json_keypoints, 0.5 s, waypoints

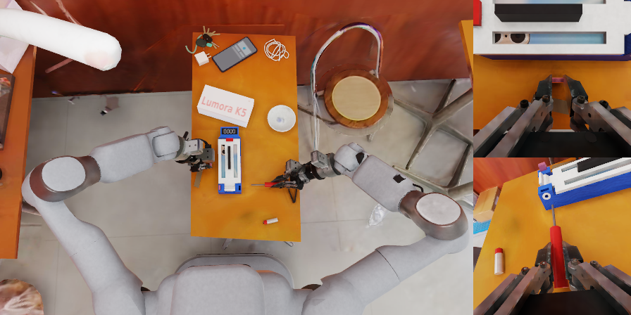R 371 -159 44, -13 75 -65, 98 0 -20, 16. L 450 62 24, 0 -42 -91, -100 0 0, 15. Camera 118 -30 1391, 25 0 -97, -1 -100 0
{"right": {"points": [387.3, -248.2, 122.1, 353.8, -158.6, 47.5, 388.7, -158.6, 40.3]}, "left": {"points": [449.9, 112.7, 133.0, 431.9, 62.2, 24.2, 467.4, 62.1, 24.2]}}

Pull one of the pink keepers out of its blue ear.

{"right": {"points": [387.4, -250.3, 121.1, 361.4, -160.9, 44.8, 381.0, -160.9, 40.7]}, "left": {"points": [449.6, 111.4, 133.8, 426.4, 60.9, 25.0, 472.5, 60.8, 25.0]}}
